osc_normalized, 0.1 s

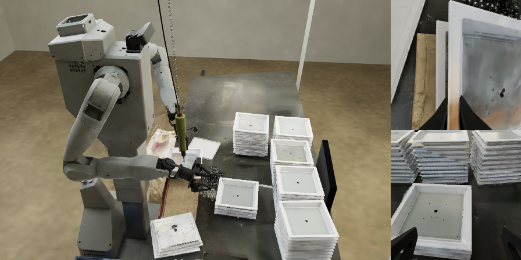R 451 -240 209, 94 1 -34, 1 -100 -1, 89. L 291 165 88, 36 -41 -84, 4 -89 46, 12. Camera 506 -1479 1349, -8 82 -56, 100 10 0

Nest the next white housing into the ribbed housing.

[0.000, 0.000, 0.000, 0.000, 0.000, 0.000, -0.98, -0.004, -0.007, -0.015, -0.008, 0.009, 0.000, 1.00]
